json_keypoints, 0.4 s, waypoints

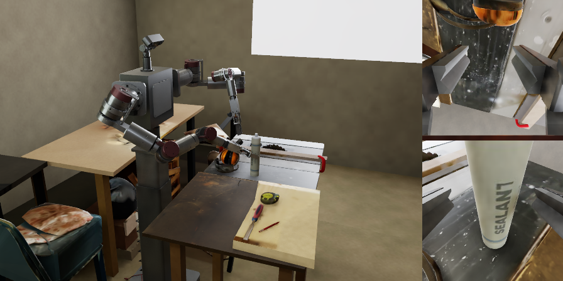R 503 132 124, 63 62 -46, 70 -71 0, 81. L 386 261 194, 26 -14 -96, -15 97 -18, 49. Camera 942 -1736 901, -32 88 -34, 94 34 0
{"right": {"points": [427.5, 57.2, 180.0, 467.9, 167.7, 124.1, 538.8, 95.5, 124.3]}, "left": {"points": [355.7, 278.3, 309.2, 381.1, 294.7, 188.1, 391.6, 227.9, 200.9]}}

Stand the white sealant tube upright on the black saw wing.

{"right": {"points": [377.0, 7.8, 226.8, 417.1, 118.6, 170.8, 488.3, 45.4, 170.2]}, "left": {"points": [355.3, 278.6, 309.0, 380.7, 295.0, 187.7, 391.6, 227.6, 200.8]}}
